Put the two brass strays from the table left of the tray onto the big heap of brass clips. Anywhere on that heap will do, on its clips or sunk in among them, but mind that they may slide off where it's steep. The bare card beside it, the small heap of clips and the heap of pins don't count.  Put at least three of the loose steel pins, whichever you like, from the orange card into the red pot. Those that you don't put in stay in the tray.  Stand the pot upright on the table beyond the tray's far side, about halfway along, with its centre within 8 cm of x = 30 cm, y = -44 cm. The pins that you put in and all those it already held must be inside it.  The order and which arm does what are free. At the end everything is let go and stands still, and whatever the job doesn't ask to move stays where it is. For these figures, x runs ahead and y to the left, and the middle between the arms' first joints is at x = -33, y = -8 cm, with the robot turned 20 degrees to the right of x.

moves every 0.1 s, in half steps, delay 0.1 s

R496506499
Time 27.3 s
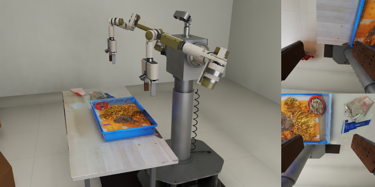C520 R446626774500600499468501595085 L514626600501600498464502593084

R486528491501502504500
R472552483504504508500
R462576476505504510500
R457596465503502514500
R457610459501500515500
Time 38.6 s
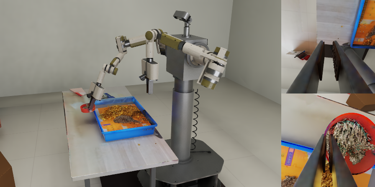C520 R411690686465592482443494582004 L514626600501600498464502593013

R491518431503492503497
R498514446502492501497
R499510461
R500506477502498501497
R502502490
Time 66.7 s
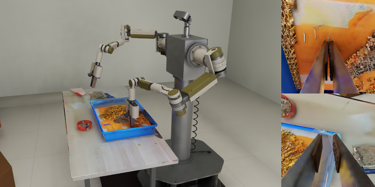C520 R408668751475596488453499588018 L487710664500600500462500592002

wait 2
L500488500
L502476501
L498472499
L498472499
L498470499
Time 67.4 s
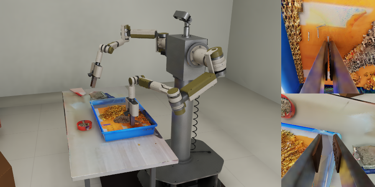C520 R408668751475596488453499588018 L487706664500600500462500592002

L498470499
L498474499
L500486500
L500496500
hold
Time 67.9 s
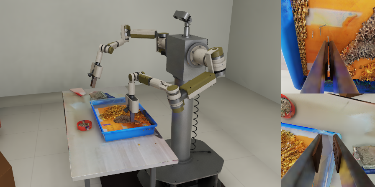C520 R408668751475596488453499588018 L487701664500600500462500592002

hold
L485500505501502503499
L445502516506508513499
L395504532508516524499
L356502539507522534499
L326494545506528543499
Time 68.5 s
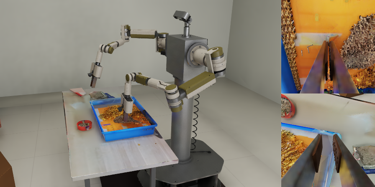C520 R408668751475596488453499588018 L471701668487599504470492595002

L313484545502534548499
L314472539497536550499
L326462535490536550499
L349456528485534546499
L380458525486530539499
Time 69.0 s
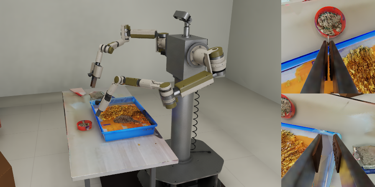C520 R408668751475596488453499588018 L419692679445582513512492599002

L412466519487522529499
L451480512491512518499
L483492506497504508499
hold
hold
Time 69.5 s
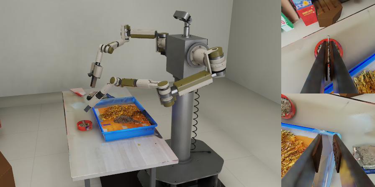C520 R408668751475596488453499588018 L407688681435574515522500597002

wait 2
L497512501
L487540506
L478572509
L479594510501502498499
L488600509
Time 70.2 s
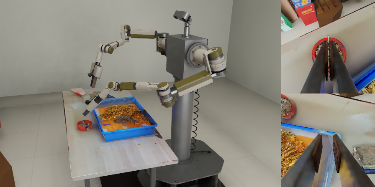C520 R408668751475596488453499588018 L403701682435574515523500597001

L495584507
L500554506
L501522503
L502506501
hold
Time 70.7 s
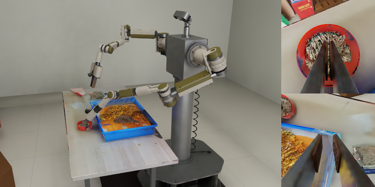C520 R408668751475596488453499588018 L402713683435575516523500597001

hold
hold
L500500500500500500521
L500500500500500500521
L500500500500500500509
hold
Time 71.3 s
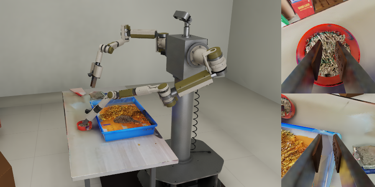C520 R408668751475596488453499588018 L402713683435575516523500597022

hold
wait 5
L500490500
L502464501
L504434499
L511416493
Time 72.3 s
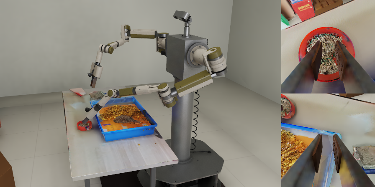C520 R408668751475596488453499588018 L403706683436575516523500597022

L518412492
L519422488
L514448490
L505478493
L501496498
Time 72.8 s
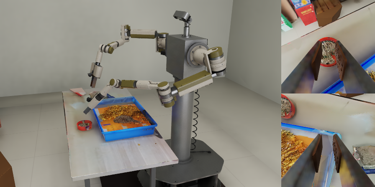C520 R408668751475596488453499588018 L407690682435574516524500597022

hold
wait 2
L504502495498498499500
L518508479498498493500
L540514461500496487500
L560518441501494481500
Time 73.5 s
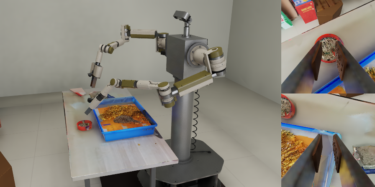C520 R408668751475596488453499588018 L410692679438577514522500598022

L584522426500494477500
L607522416498494471500
L631520409497496467500
L651514408498498465500
L668508406497498463500
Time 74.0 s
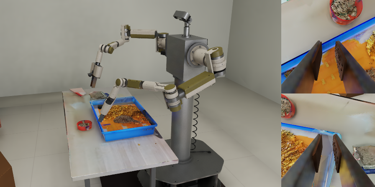C520 R408668751475596488453499588018 L439697659460591511517496598022

L684500409495500460500
L695492415495502460500
L696484422494504464500
L692480429493504466500
L680476438493506468500
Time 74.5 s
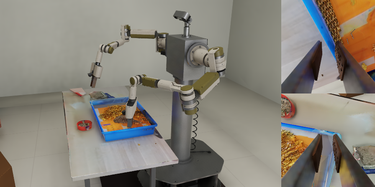C520 R408668751475596488453499588018 L494695637498600506517494598022

L659474449493506472500
L631474460496506477500
L596480469495504483500
L556488482497502490500
L519496494
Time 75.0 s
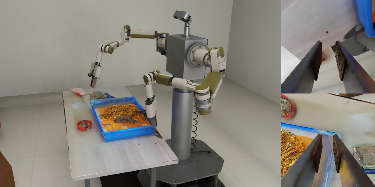C520 R408668751475596488453499588018 L524690628517599501521495598022

hold
hold
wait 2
L498514499499500502500
L494548500500500506500
L496584501500500511500
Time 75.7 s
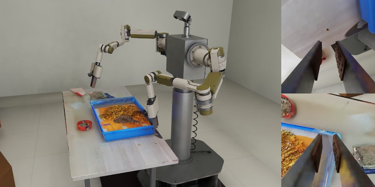C520 R408668751475596488453499588018 L525692627516599501521496598022

L501600503500500513500
L509592505498500510500
L511562504
L508526503
L502506501
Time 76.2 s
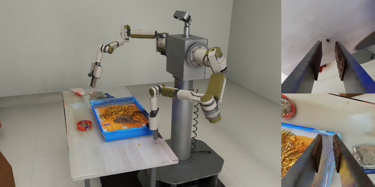C520 R408668751475596488453499588018 L525712628508600500521498598022

hold
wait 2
L500512500500500506500
L497524501500500511500
L500530500499500508500
L500528500499500508500
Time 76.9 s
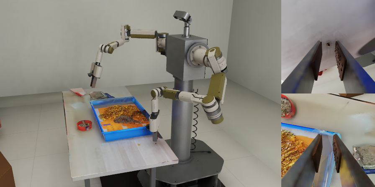C520 R408668751475596488453499588018 L524716628502600500522500598022

L502528501
L504528499
L503516499501500498478
L500504500501500498478
L498500499500500500494
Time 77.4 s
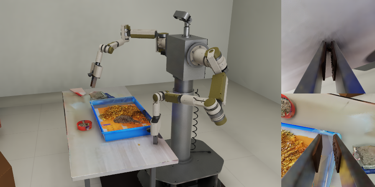C520 R408668751475596488453499588018 L525721628500600500522500598007

L500500500499500502494
L500500500500500500494
L500488500
L500476500499500496494
L500472500
